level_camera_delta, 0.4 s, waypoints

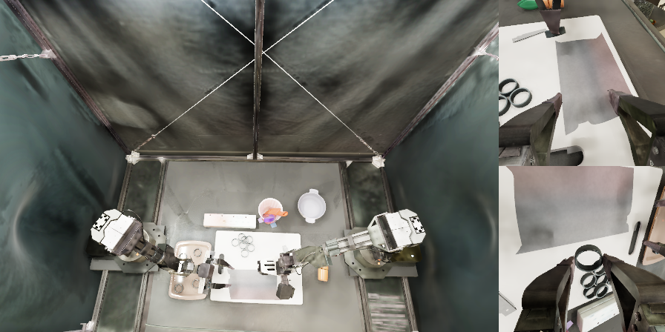R 59 1156 135, -48 87 -9, -88 -48 -5, 31. L -70 1170 112, 91 40 -13, -15 1 -99, 51. Camera 1234, 0 89 45, 100 0 0

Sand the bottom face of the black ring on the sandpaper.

R497482513495503538483 L518468529498495484501
